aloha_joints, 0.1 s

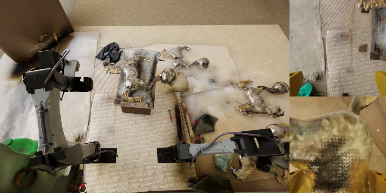R joints -88 142 98 -28 17 29, -31 -741 77, -28 -31 -91, -86 51 9, 83. L joints 12 77 98 -84 7 11, 275 259 453, 48 -1 -88, -2 -100 0, 94. Camera -92 -49 1026, 47 0 -88, -1 -100 -1
[0.207, 1.336, 1.716, -1.466, 0.115, 0.199, 1.00, -1.543, 2.479, 1.717, -0.495, 0.294, 0.504, 0.89]

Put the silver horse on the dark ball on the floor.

[0.207, 1.336, 1.716, -1.466, 0.115, 0.199, 1.00, -1.543, 2.482, 1.713, -0.485, 0.287, 0.497, 0.48]
